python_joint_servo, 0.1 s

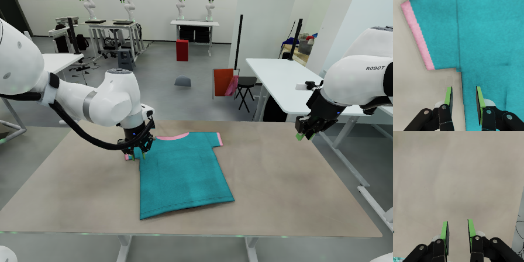R joints 7 -32 -5 -148 1 126 -5, 418 -385 185, 18 4 -98, 16 -99 -1, 34. L joints 1 -1 -24 -138 0 138 -33, 444 214 42, 0 0 -100, 21 -98 0, 34. Camera -76 6 578, 79 -3 -61, -1 -100 3
right.servo_j([0.119, -0.553, -0.086, -2.590, 0.016, 2.197, -0.081])
right.gripper.move(0.034)
left.servo_j([0.017, -0.021, -0.426, -2.415, 0.000, 2.406, -0.569])
left.gripper.move(0.034)

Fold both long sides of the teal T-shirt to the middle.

right.gripper.move(0.035)
left.servo_j([0.015, -0.005, -0.428, -2.436, 0.010, 2.447, -0.583])
